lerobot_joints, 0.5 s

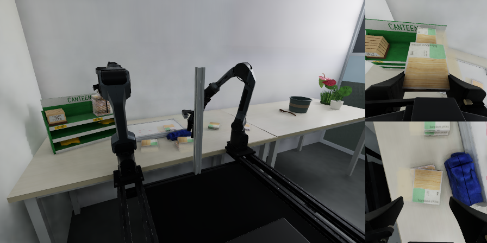R joints 39 85 -35 25 33 -60, 173 -95 77, 5 30 -95, 98 -21 -1, 99. L joints -3 70 -62 20 42 -33, 341 335 309, 69 22 -69, 31 -95 1, 69. Camera -714 328 519, 86 -36 -36, -38 -93 1
{"right_j1.pos": 39.2, "right_j2.pos": 85.3, "right_j3.pos": -35.4, "right_j4.pos": 24.6, "right_j5.pos": 33.1, "right_j6.pos": -59.9, "right_grip.pos": 99, "left_j1.pos": -2.5, "left_j2.pos": 69.6, "left_j3.pos": -61.6, "left_j4.pos": 19.8, "left_j5.pos": 42.0, "left_j6.pos": -33.2, "left_grip.pos": 69}

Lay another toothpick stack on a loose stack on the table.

{"right_j1.pos": 39.2, "right_j2.pos": 85.3, "right_j3.pos": -35.4, "right_j4.pos": 24.6, "right_j5.pos": 33.1, "right_j6.pos": -59.9, "right_grip.pos": 100, "left_j1.pos": -2.6, "left_j2.pos": 70.0, "left_j3.pos": -62.2, "left_j4.pos": 21.2, "left_j5.pos": 41.2, "left_j6.pos": -33.8, "left_grip.pos": 59}
